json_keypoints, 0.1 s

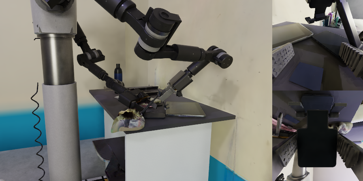R 414 -412 97, -68 29 -68, -40 -92 1, 64. L 388 -330 26, 45 -83 -33, -88 -47 -4, 80. Camera -29 -1262 301, 35 92 -18, 94 -35 0
{"right": {"points": [495.6, -446.2, 178.0, 430.8, -373.3, 96.5, 397.8, -450.0, 97.0]}, "left": {"points": [334.1, -230.1, 65.1, 344.0, -353.0, 23.8, 432.5, -306.4, 27.8]}}

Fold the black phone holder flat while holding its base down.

{"right": {"points": [495.5, -446.3, 177.9, 427.2, -381.6, 96.6, 401.4, -441.5, 96.8]}, "left": {"points": [334.2, -229.3, 64.4, 343.4, -351.1, 20.1, 432.1, -305.4, 25.6]}}
